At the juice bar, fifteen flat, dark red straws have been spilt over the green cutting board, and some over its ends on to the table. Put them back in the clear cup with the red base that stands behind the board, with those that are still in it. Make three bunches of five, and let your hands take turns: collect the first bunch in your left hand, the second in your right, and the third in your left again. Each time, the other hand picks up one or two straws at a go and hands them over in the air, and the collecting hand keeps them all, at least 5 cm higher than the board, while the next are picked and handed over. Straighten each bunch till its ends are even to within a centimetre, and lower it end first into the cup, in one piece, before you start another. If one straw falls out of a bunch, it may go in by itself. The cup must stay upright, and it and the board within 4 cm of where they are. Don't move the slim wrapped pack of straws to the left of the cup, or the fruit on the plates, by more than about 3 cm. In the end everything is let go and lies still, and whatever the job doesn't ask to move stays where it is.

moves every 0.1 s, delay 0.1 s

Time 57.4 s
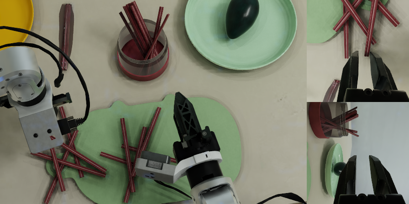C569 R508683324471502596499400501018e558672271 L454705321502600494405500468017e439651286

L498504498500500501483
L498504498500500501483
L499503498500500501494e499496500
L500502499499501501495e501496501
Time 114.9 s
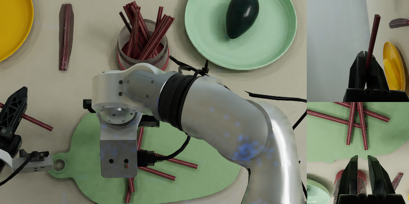C569 R487697317499599514400500495014e524633293 L450683327537501593480598507002e418650257

R498513507502492500500 L498501501
R499505505501497500500
R500500503
hold
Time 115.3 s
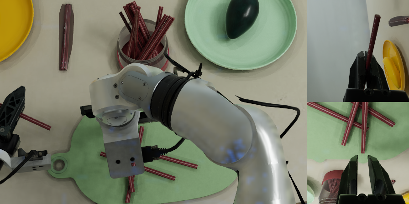C569 R486700319499599516401501483014e521637293 L449683327536501593480598506002e418650257

hold
hold
hold
hold
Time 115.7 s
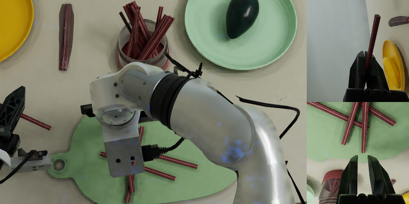C569 R486700319499599516401501483014e521637293 L449683327536502593480598506002e418650257

R499507500500500501505
R498513500500499501505
R499516502
R499515503
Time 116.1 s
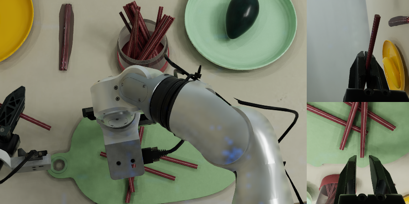C569 R485704318497599515402500483018e521639293 L449683327536502593480598506002e418650257

R500512503
R501510503
R501505503
R501502502
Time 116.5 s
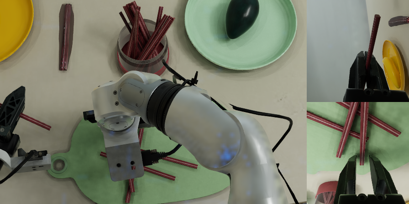C569 R485708319497599515402500483018e519642293 L449683327536502593480598506002e418650257

R501502500500500499482
R501502500500500499482
R500502499499500500494
R500502498
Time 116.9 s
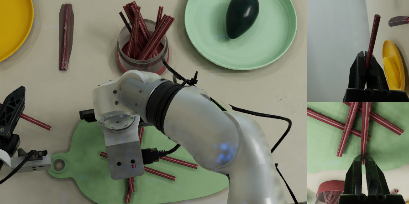C569 R485708320498599516401501483005e519642293 L449683327536502593480598506002e418650257

R500494498
R500486498
R506474502499505500496
R512465507500511501496
